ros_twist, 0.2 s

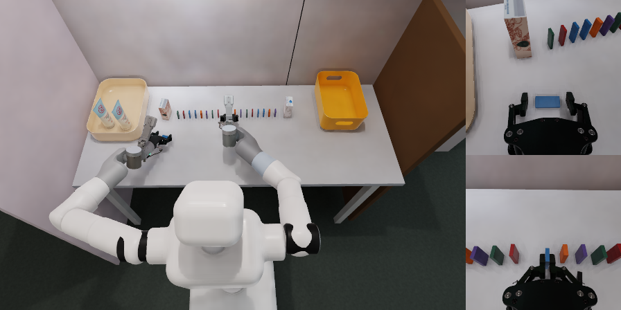R 701 -48 46, 87 -1 -49, -2 -100 -1, 6. L 592 272 41, 79 -28 -54, -33 -94 0, 60. Camera -193 -46 1184, 50 -1 -87, -3 -100 -1

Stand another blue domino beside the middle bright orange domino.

right_twist: {linear: {x: 0.028, y: -0.002, z: -0.035}, angular: {x: 0.00, y: 0.00, z: 0.00}}
right_gripper: {position: 0.000}
left_twist: {linear: {x: 0.011, y: -0.006, z: -0.063}, angular: {x: 0.00, y: 0.00, z: 0.00}}
left_gripper: {position: 0.060}
